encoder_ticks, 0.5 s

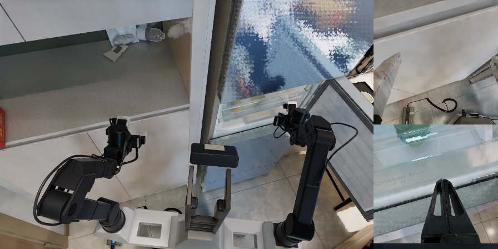R joints -9 140 -60 -53 11 -6, 545 -379 178, 88 7 -48, 8 -100 -1, 0. L joints -10 75 -16 -30 10 -6, 292 291 324, 84 0 -54, 0 -100 0, 100. Camera -172 42 1098, 56 4 -83, 8 -100 1
1949,3639,1366,1443,2178,1978,0,1931,2902,1865,1707,2165,1985,100

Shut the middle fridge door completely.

1825,3386,1399,1699,2156,2009,0,1931,2902,1865,1707,2165,1985,101
